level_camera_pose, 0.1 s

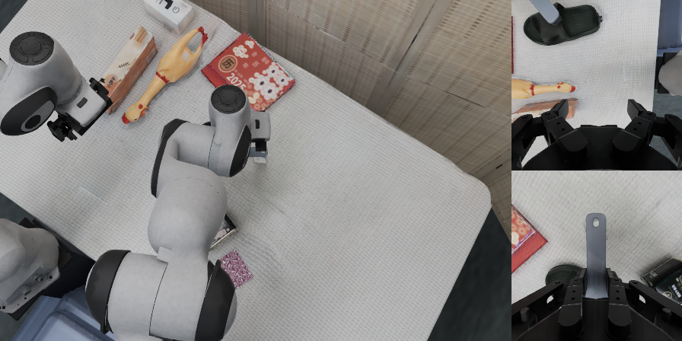R -52 1306 436, 0 100 0, 3 0 -100, 26. L -373 1126 448, -2 100 1, -62 -1 -78, 85. Camera 1425, 0 96 28, 100 0 0
R487827359500600500503500400026 L407781362498600501438499422085

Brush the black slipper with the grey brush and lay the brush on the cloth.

R502825354503600500503500400000
